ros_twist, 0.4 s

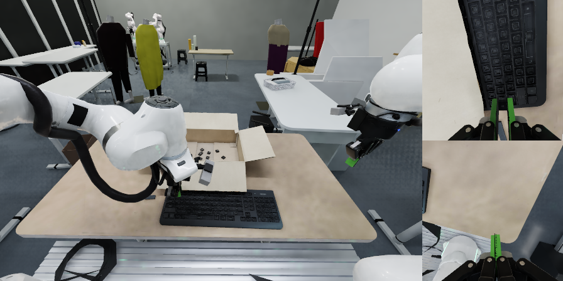R 314 -474 214, 0 0 -100, 34 -94 0, 0. L 284 87 88, 5 1 -100, -99 11 -5, 14. Camera -53 -23 574, 79 -1 -61, 0 -100 2

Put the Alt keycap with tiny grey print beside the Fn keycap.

right_twist: {linear: {x: 0.000, y: 0.000, z: 0.000}, angular: {x: 0.00, y: 0.00, z: 0.00}}
right_gripper: {position: 0.000}
left_twist: {linear: {x: -0.073, y: 0.004, z: -0.050}, angular: {x: -0.01, y: -0.01, z: 0.11}}
left_gripper: {position: 0.000}
